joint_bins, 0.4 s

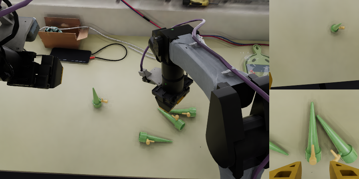R joints 22 121 101 -79 4 -26, 347 -77 83, -11 -12 -99, 76 -65 -1, 26. L joints 12 77 97 -83 7 12, 276 248 300, 45 -3 -89, -4 -100 2, 93. Camera 1 7 699, 53 4 -84, 8 -100 0

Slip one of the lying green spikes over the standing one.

132 144 126 129 137 129 71 128 128 128 128 128 128 255
